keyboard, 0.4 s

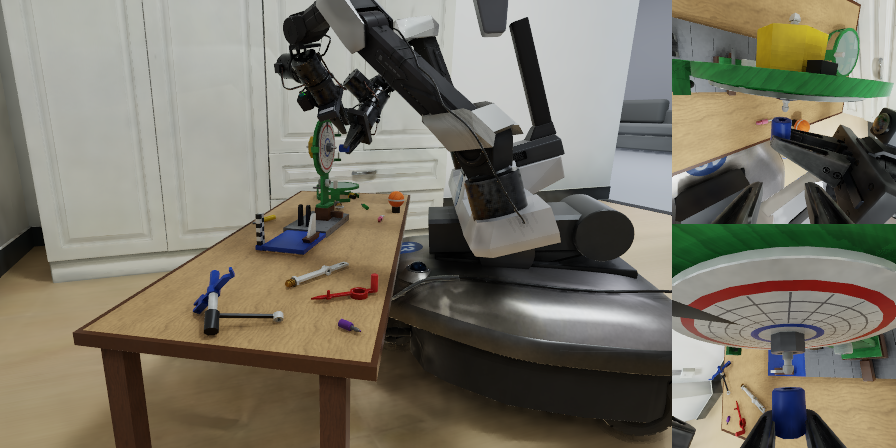R 31 86 1126, -46 68 -57, 21 71 67, 20. L 20 30 1085, 45 74 50, 13 -60 79, 30. Camera 600, 0 25 97, 100 0 0

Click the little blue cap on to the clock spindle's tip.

R> a7 r1 w6 l1 x20
